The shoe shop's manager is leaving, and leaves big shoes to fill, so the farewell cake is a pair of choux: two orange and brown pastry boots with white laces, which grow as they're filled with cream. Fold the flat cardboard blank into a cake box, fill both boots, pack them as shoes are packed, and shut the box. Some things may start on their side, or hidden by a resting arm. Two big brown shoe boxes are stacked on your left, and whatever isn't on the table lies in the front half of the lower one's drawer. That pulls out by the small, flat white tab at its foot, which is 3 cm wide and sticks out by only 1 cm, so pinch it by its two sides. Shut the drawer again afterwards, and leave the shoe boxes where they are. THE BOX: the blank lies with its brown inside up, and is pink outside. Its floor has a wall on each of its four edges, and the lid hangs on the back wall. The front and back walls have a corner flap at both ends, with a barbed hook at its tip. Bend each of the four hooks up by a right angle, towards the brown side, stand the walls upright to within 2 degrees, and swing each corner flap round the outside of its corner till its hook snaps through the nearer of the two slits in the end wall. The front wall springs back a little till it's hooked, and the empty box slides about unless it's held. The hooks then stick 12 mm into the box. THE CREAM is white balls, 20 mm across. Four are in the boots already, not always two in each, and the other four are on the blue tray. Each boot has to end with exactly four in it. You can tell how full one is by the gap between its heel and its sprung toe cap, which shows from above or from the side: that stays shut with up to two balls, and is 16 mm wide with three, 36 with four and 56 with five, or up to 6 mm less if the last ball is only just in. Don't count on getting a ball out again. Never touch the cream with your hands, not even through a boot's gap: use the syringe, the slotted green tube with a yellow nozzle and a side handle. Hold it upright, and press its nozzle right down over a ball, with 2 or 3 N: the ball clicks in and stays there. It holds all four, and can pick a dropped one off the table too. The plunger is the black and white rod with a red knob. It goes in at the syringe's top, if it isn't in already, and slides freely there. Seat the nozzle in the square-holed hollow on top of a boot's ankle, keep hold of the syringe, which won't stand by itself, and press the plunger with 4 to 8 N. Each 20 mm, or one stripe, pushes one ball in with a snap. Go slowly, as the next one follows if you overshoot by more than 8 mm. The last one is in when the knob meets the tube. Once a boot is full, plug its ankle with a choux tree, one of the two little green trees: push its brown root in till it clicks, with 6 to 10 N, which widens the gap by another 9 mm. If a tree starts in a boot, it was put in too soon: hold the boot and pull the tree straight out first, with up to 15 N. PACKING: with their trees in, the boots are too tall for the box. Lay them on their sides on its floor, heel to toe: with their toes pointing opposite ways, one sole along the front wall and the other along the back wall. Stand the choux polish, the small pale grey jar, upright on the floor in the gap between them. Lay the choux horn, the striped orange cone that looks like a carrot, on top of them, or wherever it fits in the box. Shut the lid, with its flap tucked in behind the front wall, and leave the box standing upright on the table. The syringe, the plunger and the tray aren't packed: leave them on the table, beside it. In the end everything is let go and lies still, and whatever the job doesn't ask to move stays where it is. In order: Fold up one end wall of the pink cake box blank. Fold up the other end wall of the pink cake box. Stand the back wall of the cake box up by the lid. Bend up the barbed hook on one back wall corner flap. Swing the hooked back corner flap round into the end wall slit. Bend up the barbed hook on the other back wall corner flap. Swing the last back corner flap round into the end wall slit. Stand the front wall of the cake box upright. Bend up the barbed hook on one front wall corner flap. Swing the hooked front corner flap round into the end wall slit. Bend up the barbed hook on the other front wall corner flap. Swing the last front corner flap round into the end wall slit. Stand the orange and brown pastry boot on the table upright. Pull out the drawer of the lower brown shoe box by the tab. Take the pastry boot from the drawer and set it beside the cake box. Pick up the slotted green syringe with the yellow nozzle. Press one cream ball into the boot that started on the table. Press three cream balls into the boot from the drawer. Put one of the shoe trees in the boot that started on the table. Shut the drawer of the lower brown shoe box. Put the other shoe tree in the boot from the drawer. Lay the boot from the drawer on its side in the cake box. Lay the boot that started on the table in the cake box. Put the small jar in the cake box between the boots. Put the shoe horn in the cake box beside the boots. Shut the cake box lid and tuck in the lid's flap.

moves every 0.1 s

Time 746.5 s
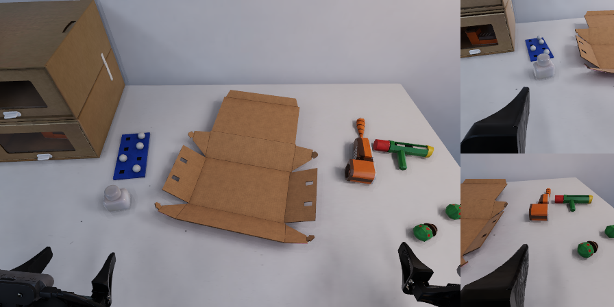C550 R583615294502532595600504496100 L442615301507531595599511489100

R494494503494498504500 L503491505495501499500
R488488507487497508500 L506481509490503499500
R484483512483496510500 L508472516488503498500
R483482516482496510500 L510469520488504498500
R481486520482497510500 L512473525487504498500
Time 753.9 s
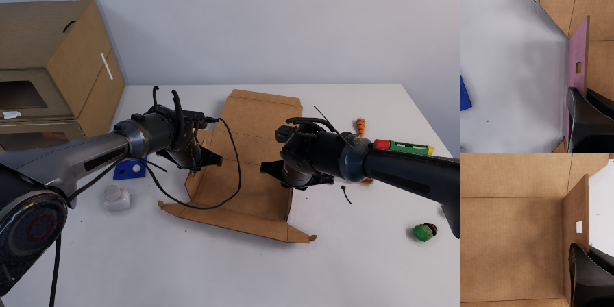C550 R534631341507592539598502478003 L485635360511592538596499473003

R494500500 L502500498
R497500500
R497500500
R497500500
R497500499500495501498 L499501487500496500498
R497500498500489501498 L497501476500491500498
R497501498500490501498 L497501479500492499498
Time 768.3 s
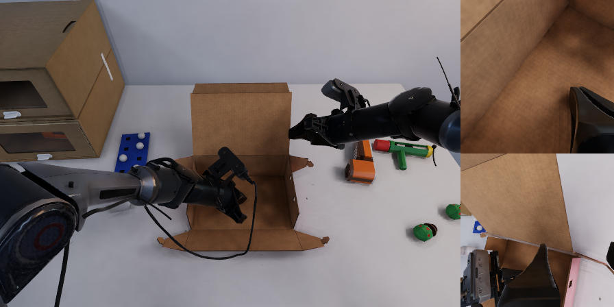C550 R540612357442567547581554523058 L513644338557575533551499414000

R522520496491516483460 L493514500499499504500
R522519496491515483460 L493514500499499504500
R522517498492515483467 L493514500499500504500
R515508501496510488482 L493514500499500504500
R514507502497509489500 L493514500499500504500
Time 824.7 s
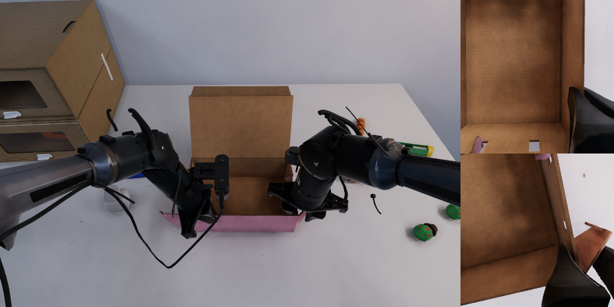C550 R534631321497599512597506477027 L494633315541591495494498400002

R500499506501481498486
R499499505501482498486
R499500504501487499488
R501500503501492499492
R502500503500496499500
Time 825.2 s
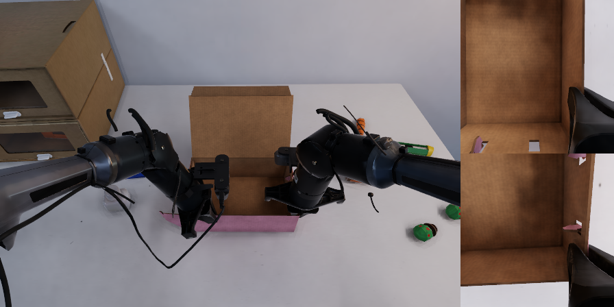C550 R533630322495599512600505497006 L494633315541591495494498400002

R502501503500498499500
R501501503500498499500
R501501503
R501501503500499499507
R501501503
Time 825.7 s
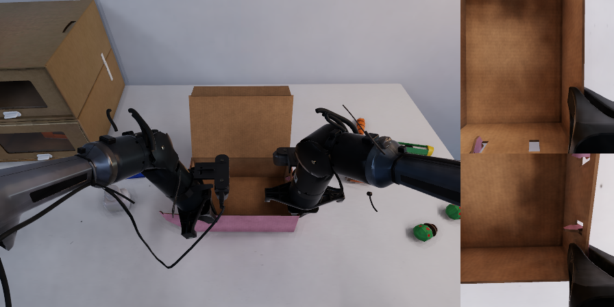C550 R533630322496599512600504500005 L494633315541591495494498400002

R501501503
R501501503
R501501503
R501501503
R501501502
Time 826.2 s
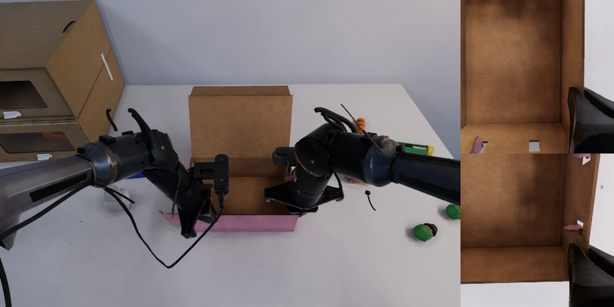C550 R533630323496599512600504500005 L494633315541591495494498400002

R501500502
R502500502
R502500502
R502501502
R502501501
R502500501
R502500502
R502500502
R501500501 L500500500500500500522
R500500500 L500500499500500500522
L497485500500500500515
L495469503
L496463505
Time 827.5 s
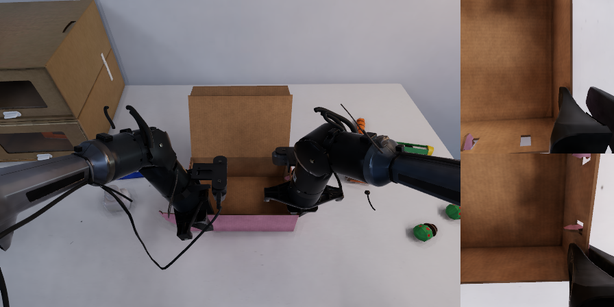C550 R533630323496599512600504501005 L492631312539592491493493401023

L495454508504498498500
L493451508504496498500
L495460507504496498500
L492471507504490498500
L488480509504483498500
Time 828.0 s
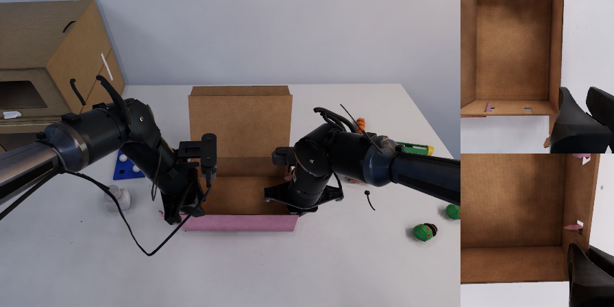C550 R533630323496599512600504500005 L489619314540591494499493400023

L484483510504478497500
L482485510504476497500
L482487511504476498500
L482488512504475498500
L483490512504475498477
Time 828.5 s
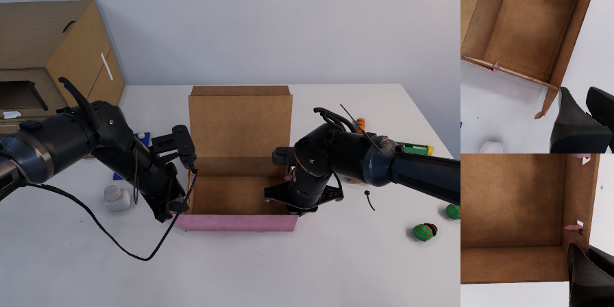C550 R533630323496599512600504500005 L482617317540592505530492405017

L483492512503475498477
L482495512502476499490
L482497512502476499500
L482501513501476500500
L482503513500476500500
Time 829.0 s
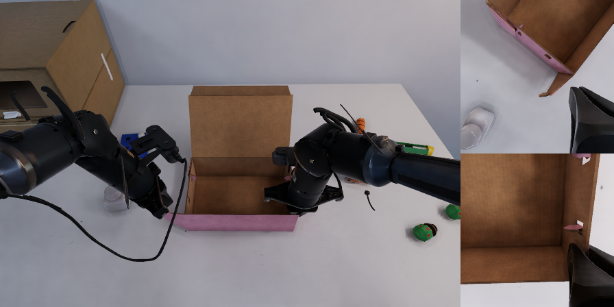C550 R533630323496599512600504500005 L475619320535593512559489420000

L482506512499476500500
L482509512498477500500
L484510512497478500500
L486510511498481500500
L489509511498484500500
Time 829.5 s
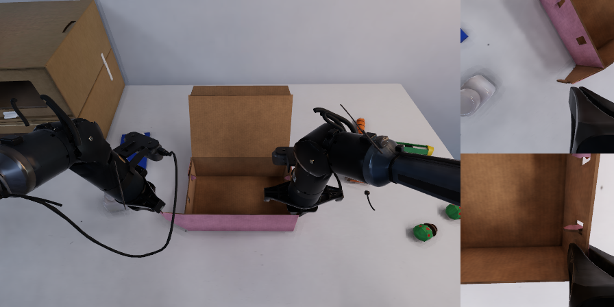C550 R533630323496599512600504500005 L468624323529595513579484441000

L493504510501490500500
L495503510501491500500
L495502510502492500500
L495503510501491500500
L494503510501491500500
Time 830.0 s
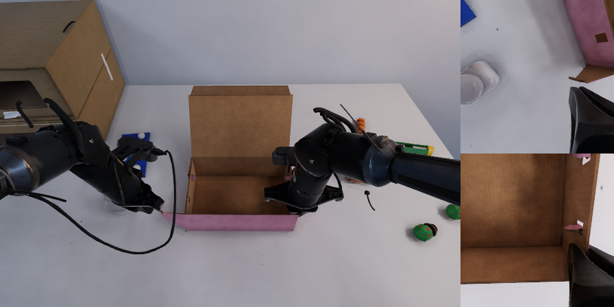C550 R533630323496599512600504500005 L465627324526596512586483451000

L494503510501491500500
L495503510502492500500
L497501509503494500500
L499499509503497500500
L500497509504498500500
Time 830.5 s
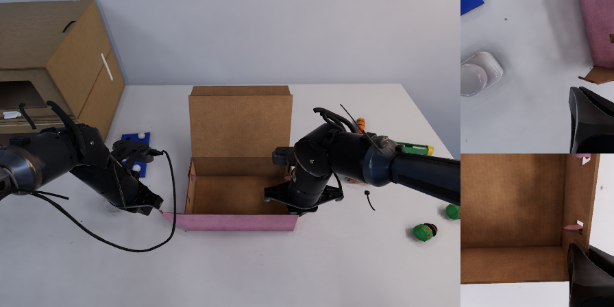C550 R533630323496599512600504500005 L463630325524596511589482458000

L500496509504499500500
L500496509504499500500
L501496509504499499500
L501496509504499499500
L501496509504499499500
L502495509504499499500
L502496509504499499500
L502496509504499499500
L502496508504499499500
L502496508504499499500
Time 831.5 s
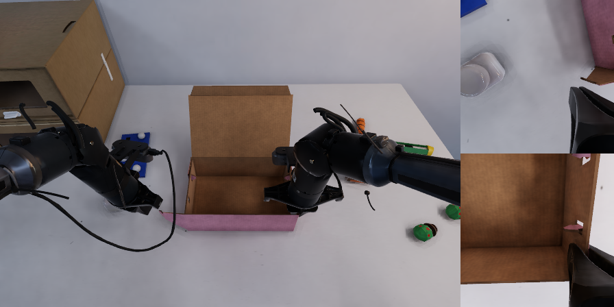C550 R533630323496599512600504500005 L463630326524596512589483458000

L502496508504499499500
L502496507503499499500
L502496507503499500500
L501496506503499500500
L501496507503499499500
L501496507503499499500
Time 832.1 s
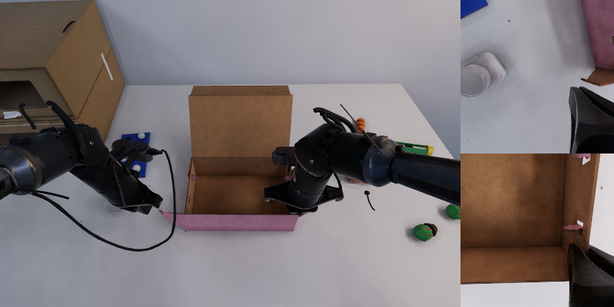C550 R533630323496599512600504500005 L463630326524596512590483459000

L501496507503500500500
L502496506503500500500
L501496506503499499500
L501496507503499499500
L501493512506499499500
L502490516508499499500
L503490516508499499500
L503491513506499499500
L502492510505499499500
L501493509504499499500
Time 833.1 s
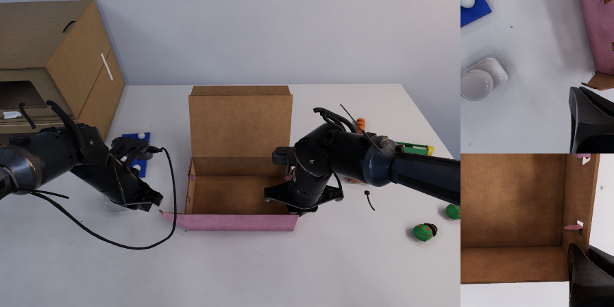C550 R533630323496599512600504500005 L463629327524596515590484459000

L501494507504499499500
L502494506503500499500
L502495505
L501495504
L501496503502500499500
L502496503501500500500
L502497502
L501498501
L501497502
L501497502
L501497502
L501497502
L501497502
L501497502
L501498501
L501498501
L501498501
L501498501
L501498501
L501498501
L500498501
L500498501
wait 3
L501511502
L501523503
L505526503499501500500
L508526502
L513517501
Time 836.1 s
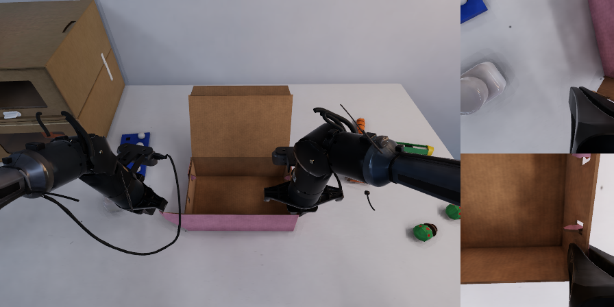C550 R533630323496599512600504500005 L464635328523596516590485458000

L515510500
L516506500
L516505501
L514505502
L513504502
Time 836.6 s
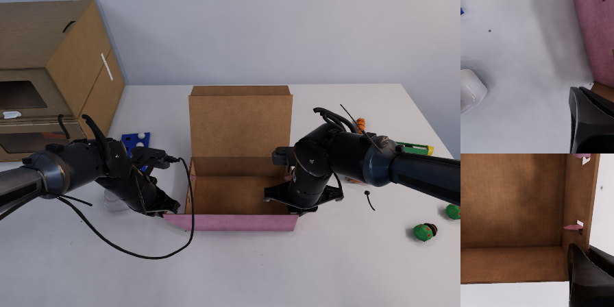C550 R533630323496599512600504500005 L470636328524596515589484458000

L500501504
L487500506
L487486505500499500500
L490472503500498499500
L498473501499495499500
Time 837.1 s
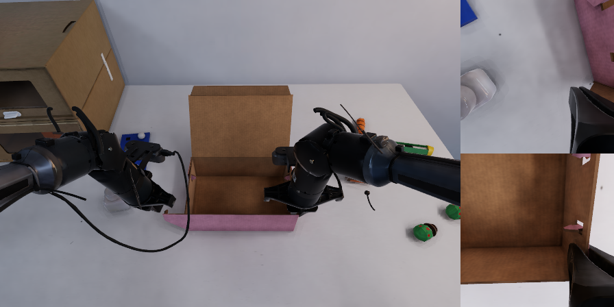C550 R533630323496599512600504500005 L467632329524596516590484459000

L501482499498492500500
L503492498498490501500
L505494498498490501500
L506495499498489501500
L506495499498489501500
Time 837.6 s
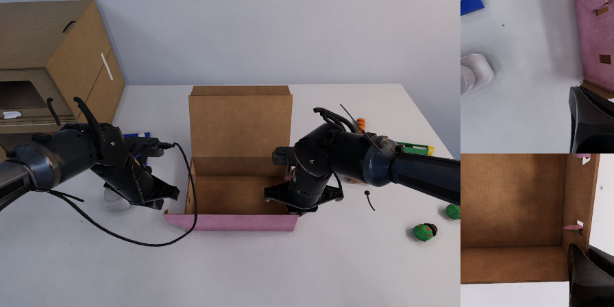C550 R533630323496599512600504500005 L469629329521597516595484472000

L506496499499488501500
L506496498499488501500
L508496497498484501500
L510495497497481501500
L512495497497478501540
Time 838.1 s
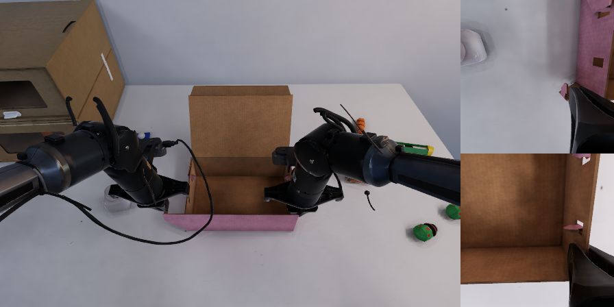C550 R533630323496599512600504500005 L472628328515597517599485494005

L512495496497477502540
L512497496496476502540
L511498495496476502533
L510500496496478503519
L509501496496481503507
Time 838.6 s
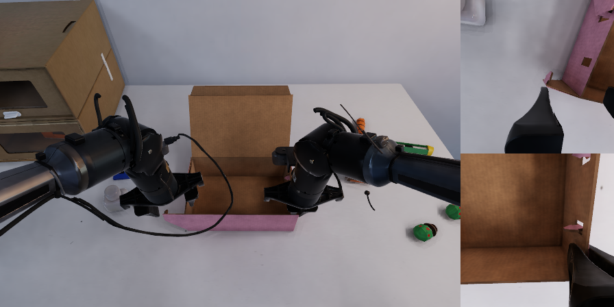C550 R533630323496599512600504500005 L475626328508598518596488525063

L508502497496484502500
L507502496496485502500
L507502497496485502500
L507502497496486502500
L505502498497489502500
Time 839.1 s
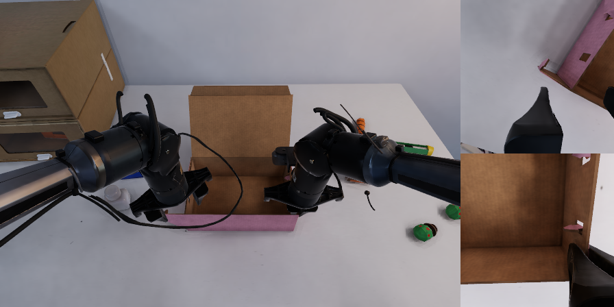C550 R533630323496599512600504500005 L478626327503599516589490545063

L502503499498494502500
L500503500498497502500
L499503500
L499503500
L499503500
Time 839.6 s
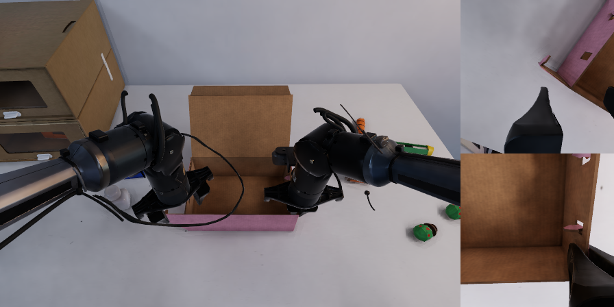C550 R533630323496599512600504500005 L478626327502599515587491549063

L500503501
L500503501
L499503500
L499503500
L499503500
L499503500
L499503500
L499503500
L500503501
L500502501
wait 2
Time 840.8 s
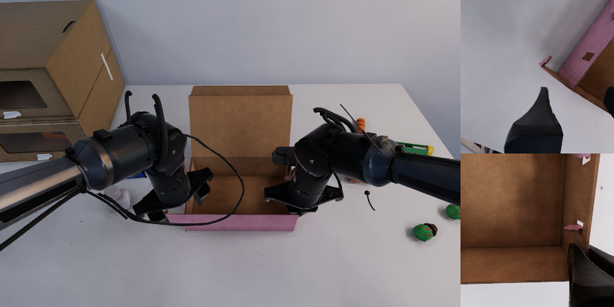C550 R533630323496599512600504500005 L477627327501599514587492549063

hold
L501510501
L502519501500498500500
L501518501
L502519502
L502518503
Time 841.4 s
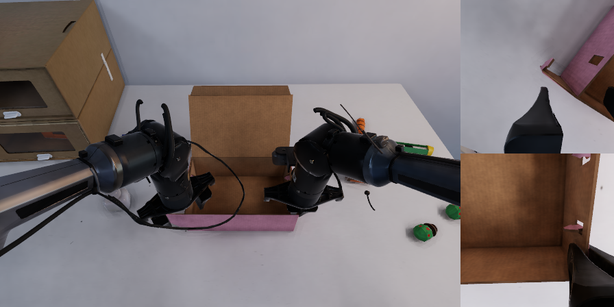C550 R533630323496599512600504500005 L478632328500599513586493550063

L501517502
L499511505501504500495
L498506508501507500495
L497504508501507500500
L498502508501509501492
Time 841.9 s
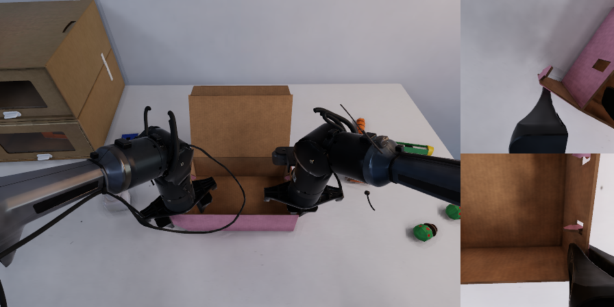C550 R533630323496599512600504500005 L478636329500599513589495545057

L499501509501510500493
L499500508501514501486
L499500507501516501489
L499500506501518501486
L500499506501519501490
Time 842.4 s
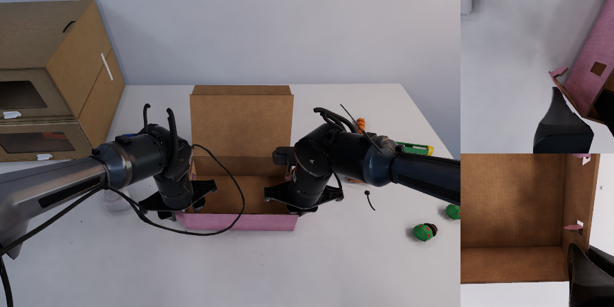C550 R533630323496599512600504499005 L478636330500599512596497527036

L501499506501519501486
L502500505501519501489
L502500504501518501486
L502501503501517501486
L502501503500513501488
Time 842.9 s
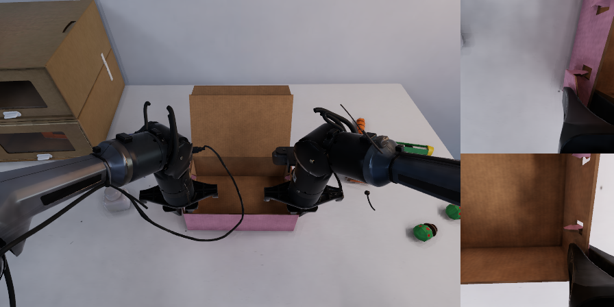C550 R533630323496599512600504500005 L480636330501599513600498503012

L502501502500509500492
L501501502500505500500
L501501502500503500500
L501501502
L501501502500502499500
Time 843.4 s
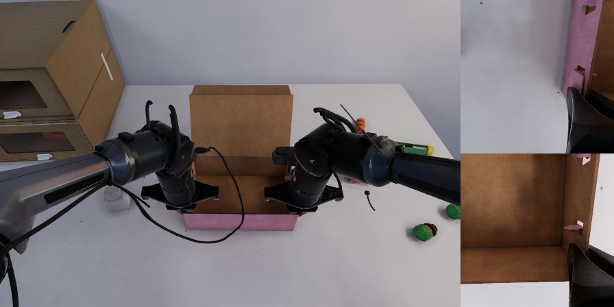C550 R533630323496599512600504500005 L481636330502599512600499495005

L501501502
L501501502
L501501502
L500501502
L500501502
L501501502
L501501502
L501501502
L500501502
L500501502
L501501502
L501501502
L501501502
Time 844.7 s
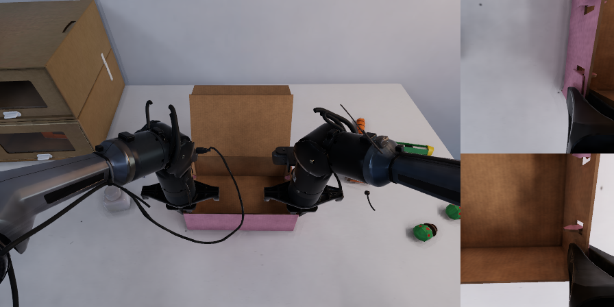C550 R533630323496599512600504500005 L481636330502599512600499494005

R500500500500500500519 L501501502501500500517
R500500500500500500519 L502501501501500499517
R500481498500500500509 L501481500501500499509
R500463496 L501461497
R504458500501496499500 L486459500503499497500
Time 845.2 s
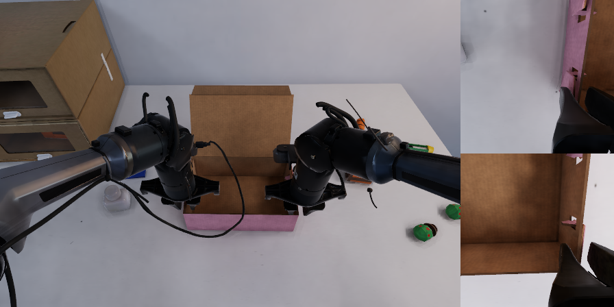C550 R534626322497599511600503500023 L481631331502599513600499494021

R506460505503491498500 L473466502506499494500
R506473506503492499500 L475479503505499494500
R508482509503491498500 L471490505506498493500
R510486512503489497500 L468495508508498492500
R512486514504487496500 L462496510510498491500
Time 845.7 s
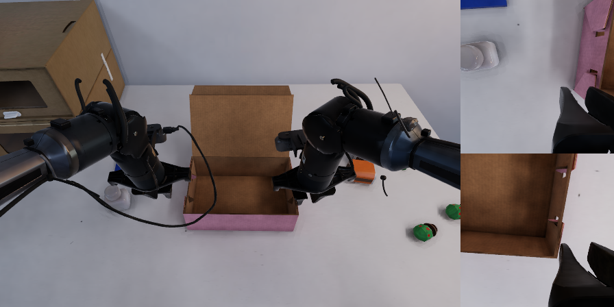C550 R537619324500599512599498514023 L468624334509597520600491497021

R508488511504491497500 L474496508508499493500
R508489511504491497500 L475495508508500493500
R509489512504489497500 L471495509509499492500
R511489514504487496500 L463495512510499491500
R508490511503491498500 L475495508508499493500
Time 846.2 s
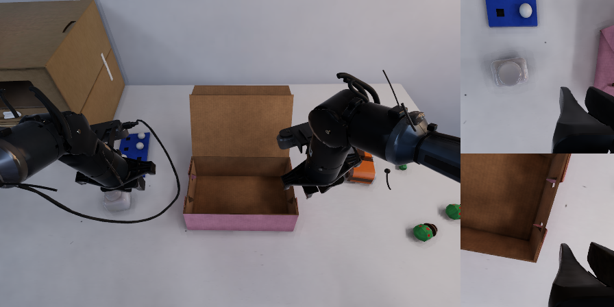C550 R541618328504599514595492530023 L454622339518594530598481498021

R508490511503491497540 L475496508509499494531
R509490512503489497540 L471497509509499494531
R511490514503487496529 L463497512511499494517
R512491515503486495509 L461499513511499495500
R512492515503486495500 L461501513511498497500
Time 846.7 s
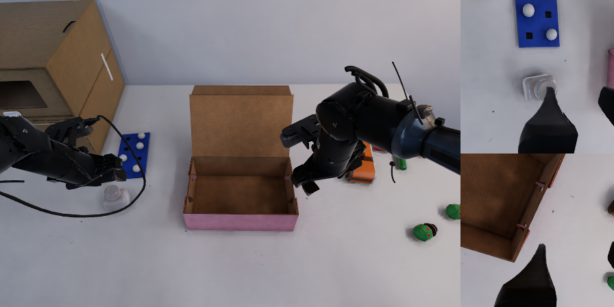C550 R546616332507598517588486546067 L440621344525587542596474497051

R512493515503487495500 L461504513510498498500
R512495515502487495500 L460507512510498499500
R512496516501487494500 L460509512509498500500
R512497516501487494500 L460509512509498501500
R512498515500487495500 L460510512509498502500
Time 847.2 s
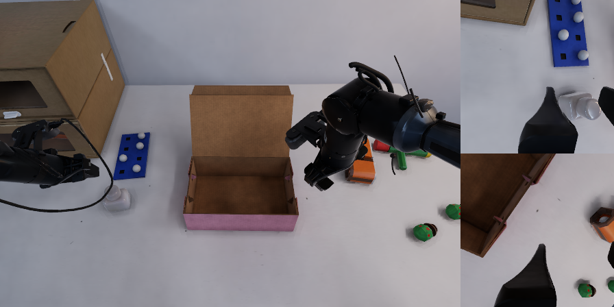C550 R552616336512598518576480562067 L423623349524582552596474497051

R512499515500487495500 L460510513509498504500
R511499515500486495500 L459509514510498505500
R507498512501491496500 L472504511507498504500
R506498513501491496500 L471505511507498505500
R507499515500490496500 L467507512508498506500
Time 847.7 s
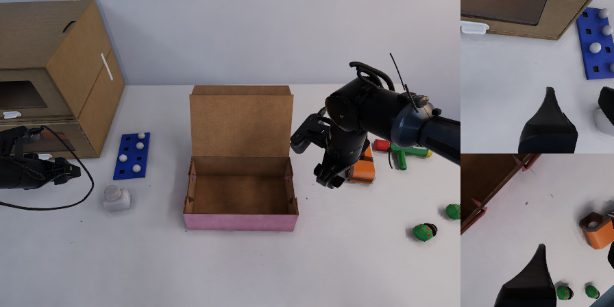C550 R556617340517597516563477574067 L409628353519577560598479496051

R509501516499488495500 L461510514509498508500
R507500512500491497500 L470506511507498506500
R507500512500492497500 L470505511507497507500
R508501513500491496500 L467506512508497507500
R510503515499488494500 L460509513509497509500
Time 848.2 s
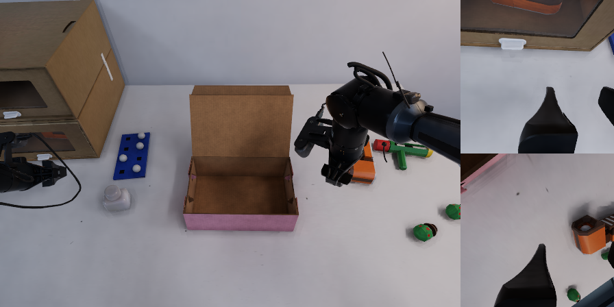C550 R560619343521597514550477583067 L396633358511573568599489496051

R506501513500491496500 L469506509507497507500
R506501514500491496500 L469506509506498507500
R507501515500491496500 L468506511507498507500
R508502515499490496500 L466507511507498507500
R507502513499492497500 L470506509507497506500
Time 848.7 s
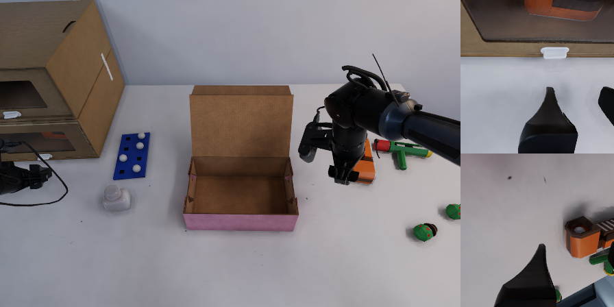C550 R564622346526596513538478590067 L384638362503568573600498498051

R508503515499490495500 L482501506505498504500
R509503516499489495500 L491498503503499502500
R509503516499488494500 L496496502
R506500513500492497500 L498496501
R504500512501493498500 L498496501
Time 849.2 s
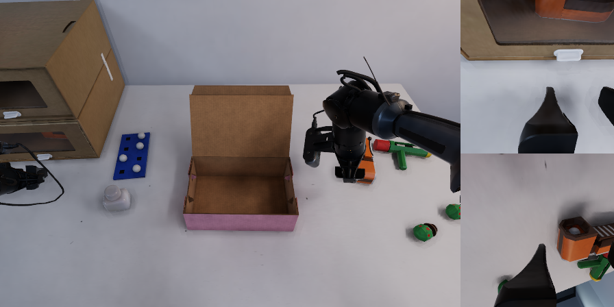C550 R568625350531594511522481596067 L380639363500566575600502498051

R504499512501494498500 L499496501
R505500512501494497500 L499496501
R505500512501494497500 L499497500
R505500512501494497500 L499497500
R504500512501494498500 L499497500
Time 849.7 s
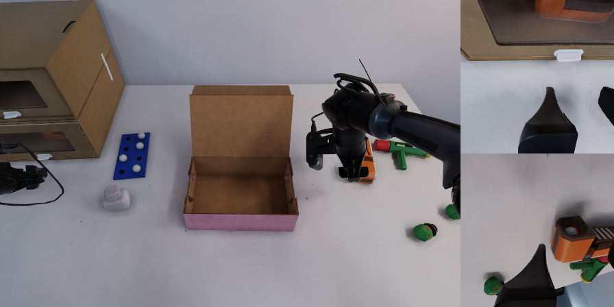C550 R570627352535593511513483598067 L380639363500566575600502498051

R502498510501496499500 L499497500
R501497508 L499497500
R499496507 L499497500
R499495506503500501500 L500497500
R499495506503500501500 L500498500
R499496506503500501500 L501498501
R499496506503500501500 L501498501
R499496506503500501500 L501498501
R499496505 L501498500
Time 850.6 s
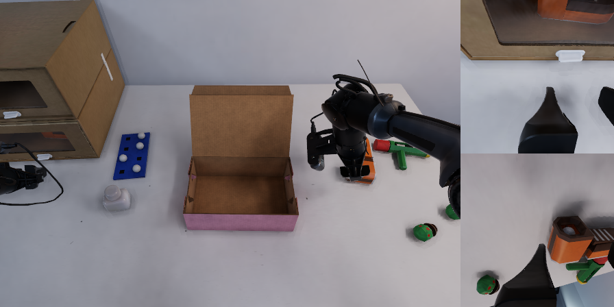C550 R571627353536593512509484598067 L379639363500566575600501499051

R499496505 L501498500
R499496504 L501498500
R499496504 L501498500
R499496504 L501498500
R499496504 L501498500
R499496504 L501498500
R499496504 L501498500
R499497503
R500498502
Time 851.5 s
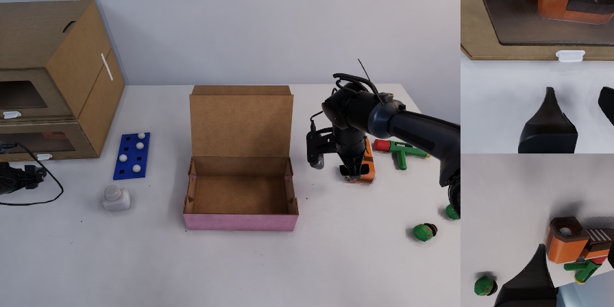C550 R570627354535593513509483598067 L379639363500566576600501500051

R500498501
R500498501
hold
R500498501
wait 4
R504510503 L501504509
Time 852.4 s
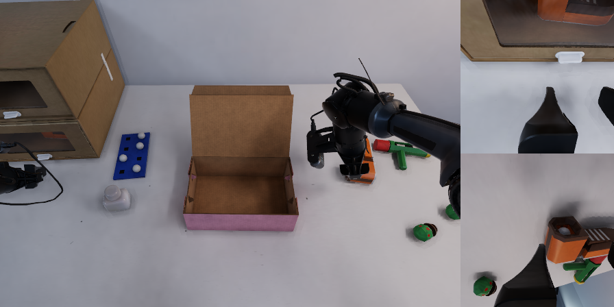C550 R571627354535593514509482598067 L379638363499565576600501499051

R507520505 L502507517
R507520504 L500507516
R507524501 L500509517
R507524500 L499510517
R507523500 L498510517
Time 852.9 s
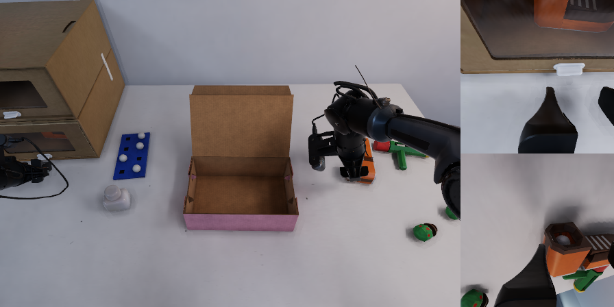C550 R573633357534593516508480598067 L380639369500565576600502498051

R506518499 L498508512
R505516498 L497507510
R505515498 L497506509
R505515498 L497505509
R505514497 L497506507
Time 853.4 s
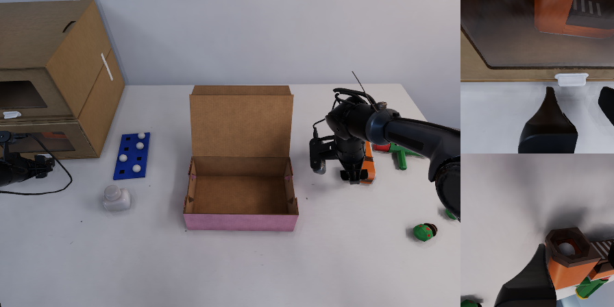C550 R574636358534593516508480598067 L380640372500564577600501499051

R504511496 L497506508
R502509496 L497507509
R502508496 L498506510
R502508495 L498506507
R501507495 L498506504
